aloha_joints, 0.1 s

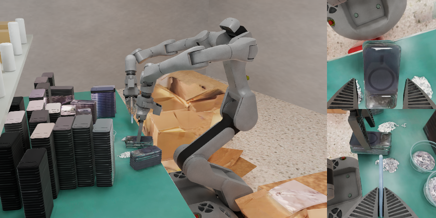R joints -16 -67 -62 -102 28 -38 60, 530 -193 116, 13 48 -87, 96 -27 0, 7. L joints -22 18 115 -75 32 -43 -46, 545 8 61, 17 -7 -98, 35 94 0, 96. Camera 1012 1684 855, -32 -88 -34, -94 34 0
[-0.387, 0.312, 2.000, -1.312, 0.552, -0.743, -0.798, 0.80, -0.271, -1.168, -1.080, -1.775, 0.481, -0.659, 1.043, 0.06]

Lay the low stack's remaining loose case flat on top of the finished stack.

[-0.376, 0.304, 2.004, -1.297, 0.564, -0.749, -0.785, 0.80, -0.271, -1.168, -1.080, -1.775, 0.481, -0.659, 1.043, 0.00]
